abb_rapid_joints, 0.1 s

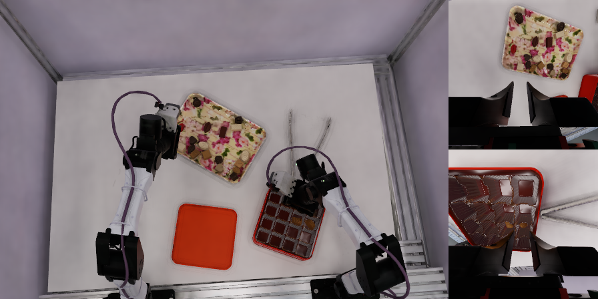R joints 18 92 61 -52 -15 -47, 256 -197 66, 3 30 -95, 92 -38 -9, 37. L joints -11 107 88 -34 10 5, 453 189 142, 55 -30 -78, -37 -93 9, 33. Camera 32 60 1455, 29 -2 -96, -7 -100 0
T_ROB_R: MoveAbsJ [18.1,92.3,60.9,-51.6,-15.4,-47.1], vmax, fine, tool0;
T_ROB_R: g_MoveTo 37.3;
T_ROB_L: MoveAbsJ [-11.2,106.7,88.0,-33.8,10.3,5.2], vmax, fine, tool0;
T_ROB_L: g_MoveTo 32.6;

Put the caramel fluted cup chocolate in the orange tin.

T_ROB_R: MoveAbsJ [18.0,89.7,69.4,-61.8,-13.8,-45.3], vmax, fine, tool0;
T_ROB_R: g_MoveTo 41.9;
T_ROB_L: MoveAbsJ [-11.9,130.4,121.3,-51.6,12.4,19.1], vmax, fine, tool0;
T_ROB_L: g_MoveTo 31.6;
